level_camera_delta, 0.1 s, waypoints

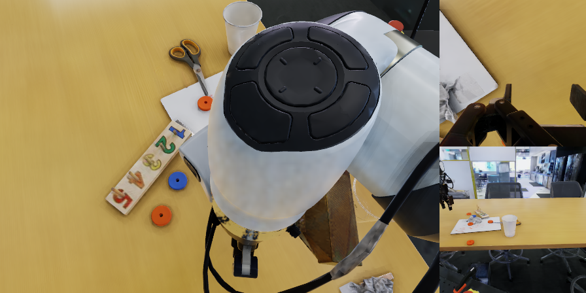R 31 445 82, -1 100 -2, -8 -2 -100, 67. Camera 544, -1 89 45, 100 1 0

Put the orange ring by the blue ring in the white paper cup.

R406511521501472498499
